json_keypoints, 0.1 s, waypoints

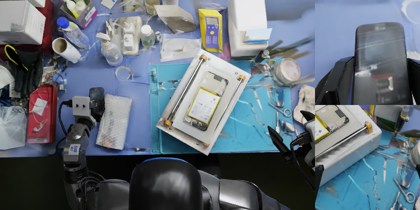R 160 -269 255, 71 32 -63, 39 -92 -3, 82. L 255 259 54, 76 -9 -65, -11 -99 1, 49. Camera 145 -12 847, 11 8 -99, -3 -100 -8
{"right": {"points": [74.9, -308.1, 329.8, 139.9, -222.5, 256.2, 180.0, -316.0, 253.2]}, "left": {"points": [164.2, 269.9, 131.6, 251.1, 224.6, 54.4, 258.8, 292.7, 53.5]}}

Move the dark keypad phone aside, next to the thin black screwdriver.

{"left": {"points": [201.7, 296.3, 122.2, 293.1, 268.6, 44.2, 291.9, 325.3, 43.3]}}
